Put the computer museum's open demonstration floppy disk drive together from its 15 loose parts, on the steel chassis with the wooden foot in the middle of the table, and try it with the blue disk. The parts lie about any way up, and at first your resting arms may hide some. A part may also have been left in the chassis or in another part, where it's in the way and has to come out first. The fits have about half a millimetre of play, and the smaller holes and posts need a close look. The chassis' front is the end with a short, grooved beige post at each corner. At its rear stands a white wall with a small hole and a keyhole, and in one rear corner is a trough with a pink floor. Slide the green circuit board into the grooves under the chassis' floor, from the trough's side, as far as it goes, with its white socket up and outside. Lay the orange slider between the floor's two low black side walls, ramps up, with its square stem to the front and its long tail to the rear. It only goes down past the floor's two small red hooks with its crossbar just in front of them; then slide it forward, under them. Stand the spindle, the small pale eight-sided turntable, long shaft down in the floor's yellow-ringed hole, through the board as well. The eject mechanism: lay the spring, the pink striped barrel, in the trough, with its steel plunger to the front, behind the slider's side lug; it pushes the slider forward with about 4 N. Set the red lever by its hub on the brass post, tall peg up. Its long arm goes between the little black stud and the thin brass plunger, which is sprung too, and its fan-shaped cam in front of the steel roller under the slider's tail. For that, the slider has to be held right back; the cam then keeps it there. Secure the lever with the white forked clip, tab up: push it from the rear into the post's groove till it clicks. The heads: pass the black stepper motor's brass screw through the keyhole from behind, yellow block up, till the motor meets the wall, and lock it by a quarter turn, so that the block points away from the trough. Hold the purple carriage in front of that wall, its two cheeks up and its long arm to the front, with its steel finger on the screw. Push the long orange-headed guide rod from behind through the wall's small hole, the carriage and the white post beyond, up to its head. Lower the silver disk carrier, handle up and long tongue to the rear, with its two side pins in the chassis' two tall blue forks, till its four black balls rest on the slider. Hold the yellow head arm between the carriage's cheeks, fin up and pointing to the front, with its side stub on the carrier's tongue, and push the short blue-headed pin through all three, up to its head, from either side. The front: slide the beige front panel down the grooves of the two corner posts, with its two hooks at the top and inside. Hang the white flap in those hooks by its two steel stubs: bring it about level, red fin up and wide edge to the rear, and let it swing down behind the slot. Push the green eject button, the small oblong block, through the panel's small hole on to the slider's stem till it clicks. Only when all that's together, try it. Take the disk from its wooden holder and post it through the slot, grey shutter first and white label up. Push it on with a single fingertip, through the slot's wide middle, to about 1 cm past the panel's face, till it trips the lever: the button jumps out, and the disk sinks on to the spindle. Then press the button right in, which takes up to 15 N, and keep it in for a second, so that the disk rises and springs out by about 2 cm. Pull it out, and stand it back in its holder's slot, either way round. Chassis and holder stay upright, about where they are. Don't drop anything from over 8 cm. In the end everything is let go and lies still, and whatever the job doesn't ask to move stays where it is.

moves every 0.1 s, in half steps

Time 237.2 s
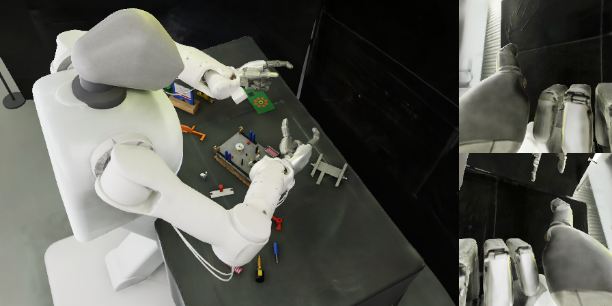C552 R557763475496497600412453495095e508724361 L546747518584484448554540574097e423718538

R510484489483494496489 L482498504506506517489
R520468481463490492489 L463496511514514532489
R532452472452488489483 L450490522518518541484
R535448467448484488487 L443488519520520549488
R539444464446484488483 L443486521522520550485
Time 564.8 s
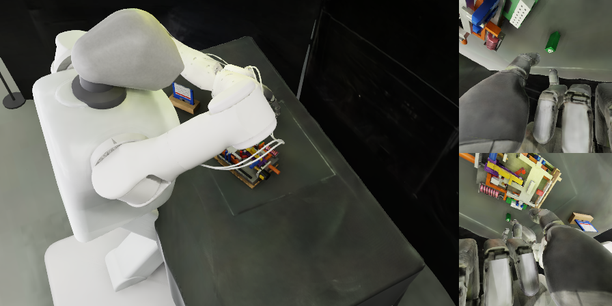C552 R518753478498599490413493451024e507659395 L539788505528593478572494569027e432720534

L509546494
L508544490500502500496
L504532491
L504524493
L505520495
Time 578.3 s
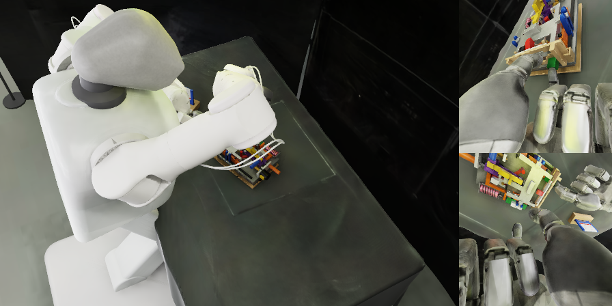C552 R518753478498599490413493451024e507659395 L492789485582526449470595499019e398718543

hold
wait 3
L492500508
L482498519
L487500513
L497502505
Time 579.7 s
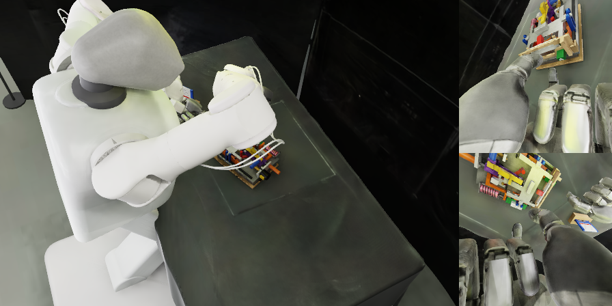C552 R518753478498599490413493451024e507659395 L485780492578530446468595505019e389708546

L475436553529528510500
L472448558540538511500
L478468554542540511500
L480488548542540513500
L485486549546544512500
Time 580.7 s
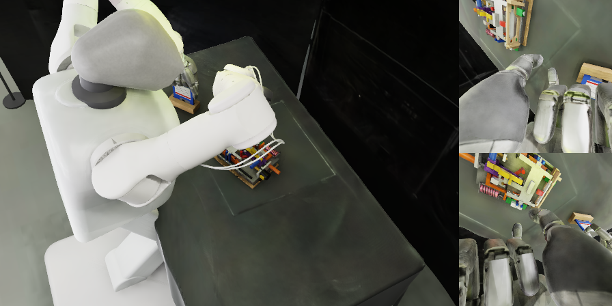C552 R518753478498599490413493451024e507659395 L472769517518587454490548587019e405659538

L479492542542542513500e566422439
L479492544542542515500e575422427
L479492544544544514500
L479494542544544512500
L476504549542542513500e584468419
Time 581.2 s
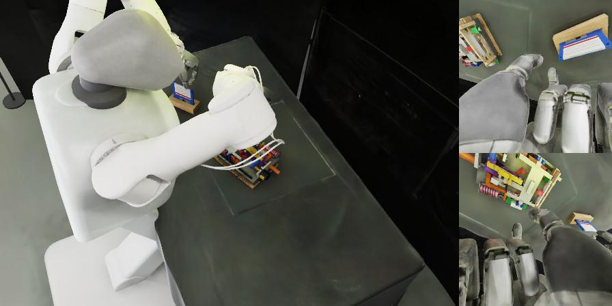C552 R518753478498599490413493451024e507659395 L466767529494599491525510596019e422645522

L473514553542542513500e601486413
L474524549531534511500
L477534542520522508500
L487520524511510502500e541522484
L497506505e519506485
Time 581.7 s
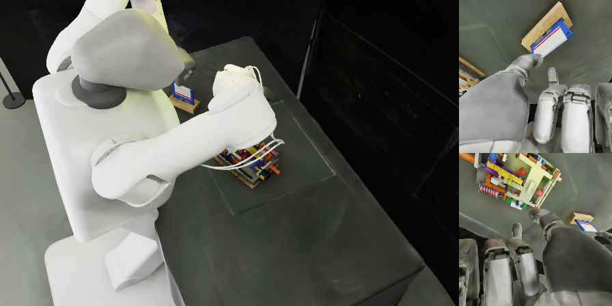C552 R518753478498599490413493451024e507659395 L461773539488598515546493589019e440647511

hold
hold
hold
L499522502498502500500
L496546507498504499500
L493544506
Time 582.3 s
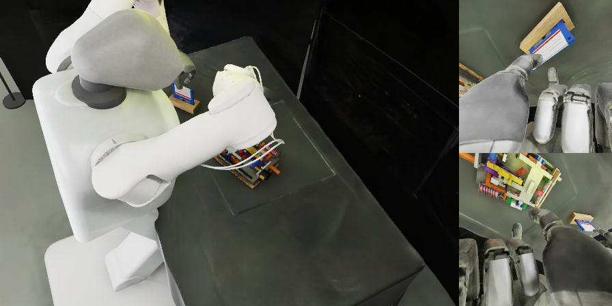C552 R518753478498599490413493451024e507659395 L460779540489598514547493588019e443652513

L495534503
L499526502500502500496e522526499
L499520502e519522495
L498510500500500500492
L500502500500500500493
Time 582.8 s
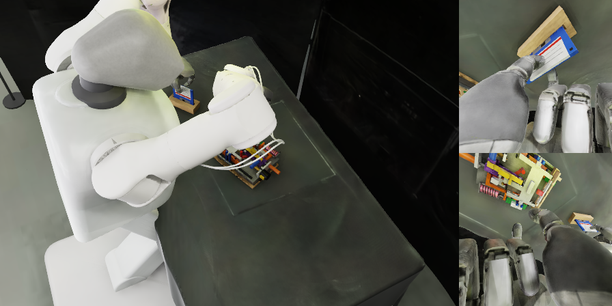C552 R518753478498599490413493451024e507659395 L460784540489598514548493588012e447658514

hold
L500502500
L500502500500500500491
L500500500500500500490
hold
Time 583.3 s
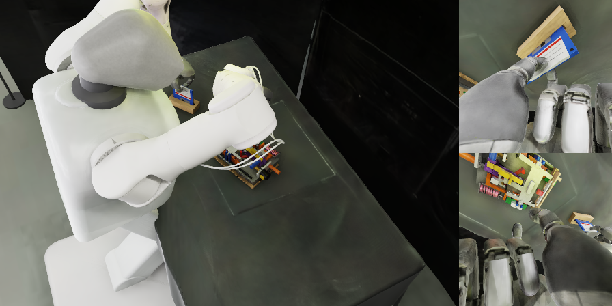C552 R518753478498599490413493451024e507659395 L460784540489598514548493588004e446657514

hold
L500478500
L500458500
L502454500
L502456500
L500474502
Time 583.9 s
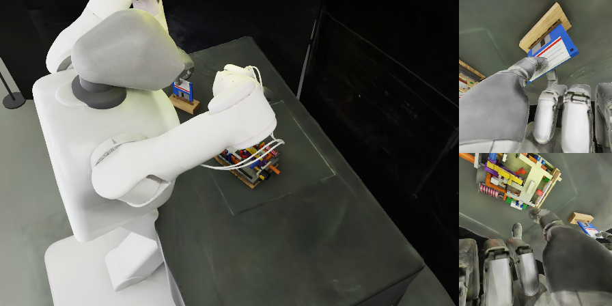C552 R518753478498599490413493451024e507659395 L460774540489598514548493587004e441649511

L500494502
hold
hold
L510494491484488500499
L523488484467476501499
L530486479458470497499
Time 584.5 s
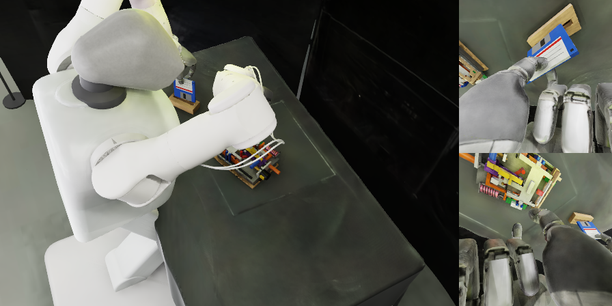C552 R518753478498599490413493451024e507659395 L462773539487599501540504592004e435645514

L530486470451468493499
L529488467447470492499
L528492463446472490499e452514542
L525498459446472490499e462524542
L525502459444472490499
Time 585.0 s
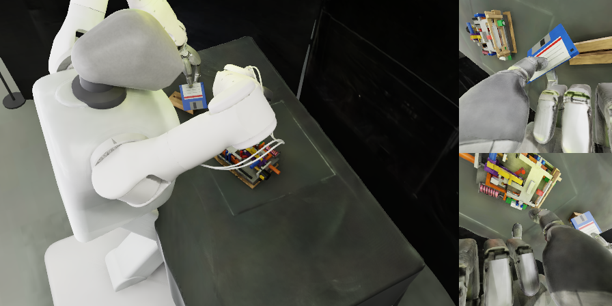C552 R518753478498599490413493451024e507659395 L471770528503584446514553584004e419649527

L523508458444472490499
L523512458447472492499
L523516458447472494499
L523520460447470494499
L522528462448468496499
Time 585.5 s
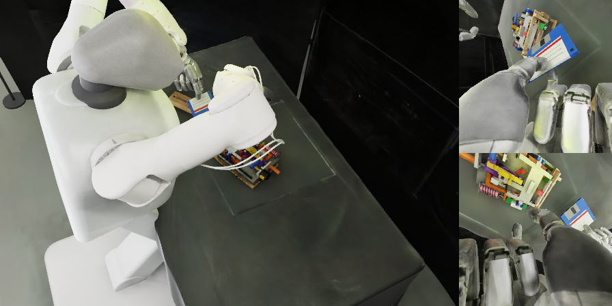C552 R518753478498599490413493451024e507659395 L477774518525551418501585553004e413663539

L522534462448466498499
L522544462451464501499
L520550461453462503499
L515546466462468503499
L510540471470476505499
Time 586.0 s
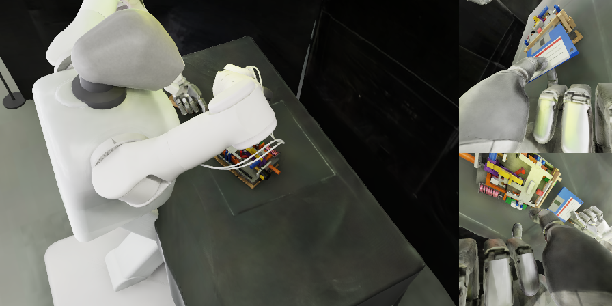C552 R518753478498599490413493451024e507659395 L483785508554513417491599509004e415684545

L511528477484488504499
L514520480
L510510489
L501502498
hold
